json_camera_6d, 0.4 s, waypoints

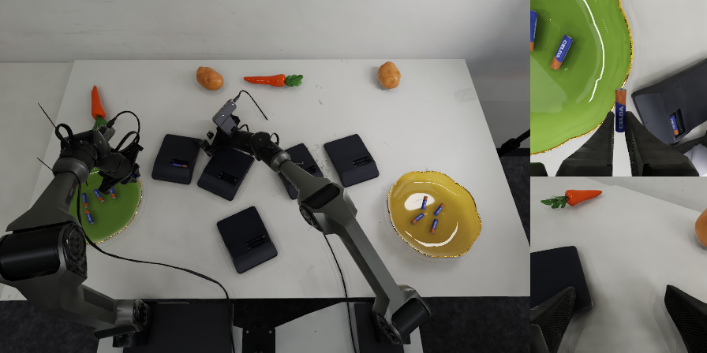R -179 -144 977, -77 -27 58, 54 -76 35, 93. L -355 -2 847, 4 26 96, 54 -82 20, 9. Camera 857, 0 -41 -91
{"right": {"position": [-0.179, -0.144, 0.977], "rotation": [-0.346, -0.584, -0.735, 0.540, -0.764, 0.353], "gripper": 0.093}, "left": {"position": [-0.355, -0.002, 0.847], "rotation": [-0.843, -0.508, 0.173, 0.536, -0.820, 0.201], "gripper": 0.009}}

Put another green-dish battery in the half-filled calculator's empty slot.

{"right": {"position": [-0.179, -0.144, 0.977], "rotation": [-0.345, -0.584, -0.734, 0.541, -0.763, 0.353], "gripper": 0.094}, "left": {"position": [-0.251, -0.062, 0.869], "rotation": [-0.953, -0.057, 0.296, 0.142, -0.951, 0.274], "gripper": 0.000}}
